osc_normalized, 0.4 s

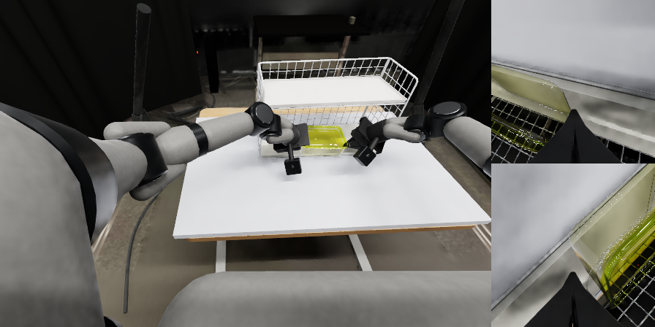R 602 -269 34, 44 44 -79, 34 73 59, 0. L 598 -104 34, 48 -40 -78, 16 91 -37, 0. Base. Camera 64 58 500, 70 0 -72, 0 -100 0

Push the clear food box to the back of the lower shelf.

[0.012, -0.116, 0.011, 0.001, -0.002, -0.011, 1.00, 0.006, 0.100, 0.017, -0.010, -0.004, 0.004, 1.00, 0.000, 0.000, 0.000]
